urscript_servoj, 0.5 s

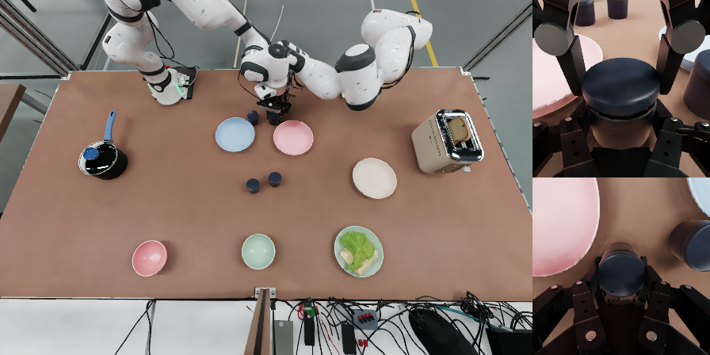R joints 64 28 10 -114 -7 141 95, 171 52 62, 0 -2 -100, -29 -96 2, 59. L joints -24 80 -62 -140 142 57 -145, 172 51 22, 89 -27 -37, -29 -96 0, 60. Camera 822 24 940, -33 -1 -94, 0 100 -1
servoj([1.1116, 0.4843, 0.1671, -1.9979, -0.1296, 2.4641, 1.6594]) # right
rq_move(82) # right
servoj([-0.4131, 1.3953, -1.0823, -2.4451, 2.4866, 0.9930, -2.5292]) # left
rq_move(81) # left

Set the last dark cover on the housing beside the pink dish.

servoj([1.1125, 0.4920, 0.1646, -2.0006, -0.1342, 2.4742, 1.6620]) # right
rq_move(123) # right
rq_move(125) # left
